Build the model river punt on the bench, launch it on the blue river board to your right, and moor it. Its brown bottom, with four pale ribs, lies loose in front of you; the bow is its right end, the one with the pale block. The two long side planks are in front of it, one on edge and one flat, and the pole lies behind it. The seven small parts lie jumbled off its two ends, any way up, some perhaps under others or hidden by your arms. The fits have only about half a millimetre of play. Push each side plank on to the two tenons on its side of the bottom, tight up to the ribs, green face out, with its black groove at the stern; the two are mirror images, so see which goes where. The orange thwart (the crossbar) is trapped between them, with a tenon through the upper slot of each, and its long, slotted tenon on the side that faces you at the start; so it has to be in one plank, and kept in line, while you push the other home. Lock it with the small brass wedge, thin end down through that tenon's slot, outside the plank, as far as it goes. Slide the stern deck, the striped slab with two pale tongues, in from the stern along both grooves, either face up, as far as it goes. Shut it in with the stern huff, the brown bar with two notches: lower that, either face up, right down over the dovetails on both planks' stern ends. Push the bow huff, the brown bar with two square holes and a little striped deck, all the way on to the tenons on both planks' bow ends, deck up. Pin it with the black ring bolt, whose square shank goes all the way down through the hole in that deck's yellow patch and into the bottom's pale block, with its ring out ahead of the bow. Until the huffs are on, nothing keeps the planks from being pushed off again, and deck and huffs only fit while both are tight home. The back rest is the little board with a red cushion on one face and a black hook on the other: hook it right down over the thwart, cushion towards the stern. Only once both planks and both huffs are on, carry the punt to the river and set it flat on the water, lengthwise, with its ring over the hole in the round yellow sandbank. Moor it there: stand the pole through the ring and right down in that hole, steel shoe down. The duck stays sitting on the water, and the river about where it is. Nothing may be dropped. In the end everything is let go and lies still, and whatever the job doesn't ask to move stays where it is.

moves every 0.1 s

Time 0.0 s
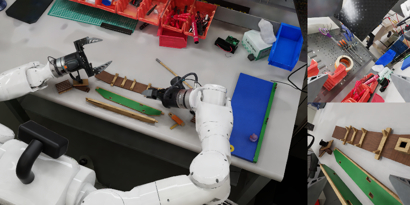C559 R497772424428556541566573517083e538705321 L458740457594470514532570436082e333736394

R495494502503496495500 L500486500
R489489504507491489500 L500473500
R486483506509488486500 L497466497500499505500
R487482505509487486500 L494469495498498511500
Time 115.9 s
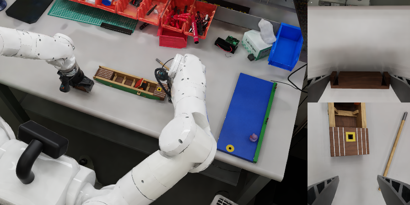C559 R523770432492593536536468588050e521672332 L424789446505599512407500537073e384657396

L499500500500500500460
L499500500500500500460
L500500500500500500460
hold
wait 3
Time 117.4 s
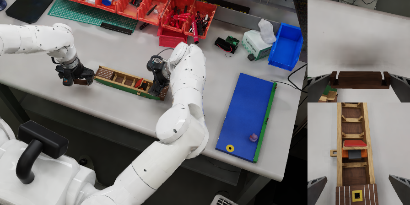C559 R501772441460587527537488592082e519684345 L426778447503599510401501516073e387653390

R470510511497497512500 L502491505500489500490
R469514512496497513500 L502491505500486500490
R472515511497498512500 L502492506500488501490
R475519509498499508500 L503492506500487501490
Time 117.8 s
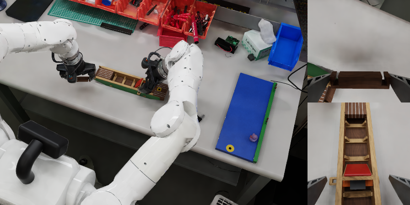C559 R490776445446581523535497594082e516694353 L427775448501600510400501498073e391652389

R476523508498499505500 L503493506500483501490e507501501
R478522506499499503500 L504493508500481501490e508503502
R483519505 L507493506499481500490
R489513504 L508494508500481500490
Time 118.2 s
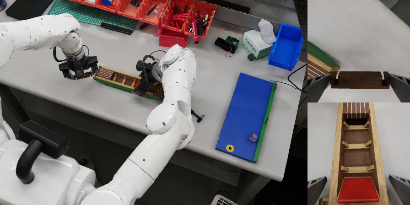C559 R484784447443580521535500594082e513700357 L429772451497600509405500470073e395653389

R491509503 L508496508500482501490
R494504502500500501460 L508498508500482501490
R497501501500500501460 L509498509500482501490
R498500501500500501460 L509499509500481501490
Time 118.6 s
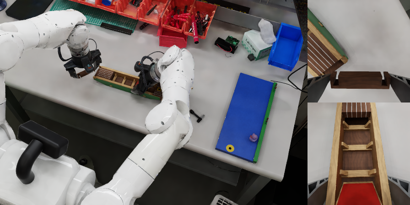C559 R482785448443580521535500594066e512701358 L432771454494600507416499445073e400656391

R498500501500500501460 L510499509500481501490
R498500501500500501460 L510500508501482501490
R498500500500500500460 L510500509501482500490
L510500508501482500490e507511510
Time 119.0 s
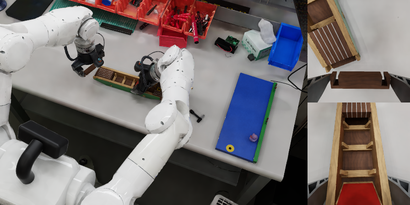C559 R482785448443579521535500594066e512702358 L435771457491599507432499427073e404659393

L510500509501481501490
L512501507500481501490
L511502508500482501490
L508506506501488500490
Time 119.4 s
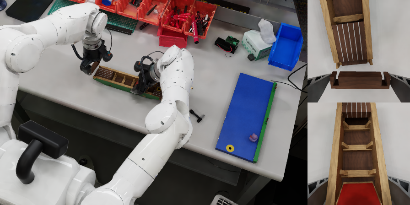C559 R482785448443580521535500594066e512701358 L439772461488599505456499410073e408665397

L504509504501494500490
L501510502500496501490
L501508502500496501490
L501507502500497500490
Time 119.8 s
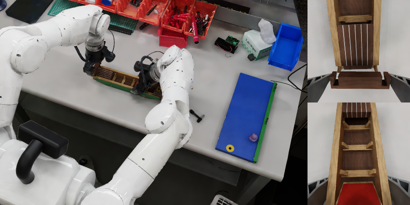C559 R482785448443580521535500594066e512701358 L440775462487599504462499408073e410667398

L501507502500497500490
L501508502501497500490
L501506502501497500490
L500503500
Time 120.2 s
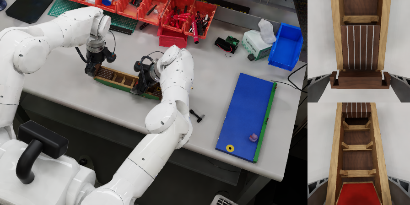C559 R482785448443580521535500594066e512701358 L440778462487599505465500406073e411669399

hold
hold
hold
L499500500499500500490
L498501500
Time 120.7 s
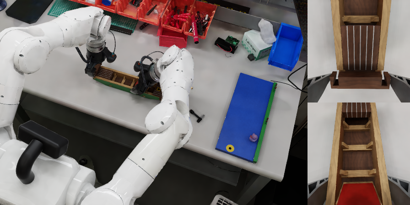C559 R482785448443580521535500594066e512701358 L440778462487599504466500406073e411669399

L498502500
L498502500
L499502500
L499502500
L499503500
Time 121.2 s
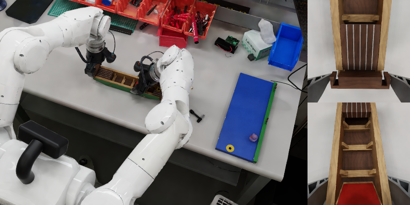C559 R482785448443580521535500594066e512701358 L440779462487599504466499406073e411669399

L499502500
L499502500
L499502500
L499503499
L499503499
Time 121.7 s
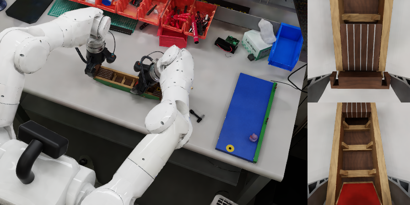C559 R482785448443580521535500594066e512701358 L440779462487599504466500406073e411670400

L499504499
L500505499
L500506499
L500507500
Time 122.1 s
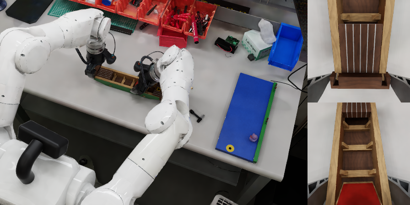C559 R482785448443580521535500594066e512701358 L440781462487599504466499406073e411670400

L500507500
L500506500
L501503500
hold
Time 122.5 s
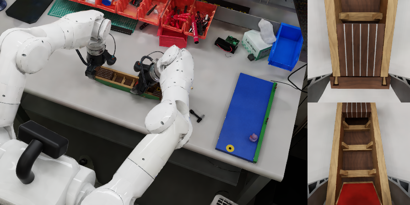C559 R482785448443580521534500594066e512701358 L440782462487599504466499406073e411671401

hold
hold
R500500501500500500514 L500501500500501499514
R500500501500500500514 L500501500500501499509
R500500501501500500512 L500501499500500499508
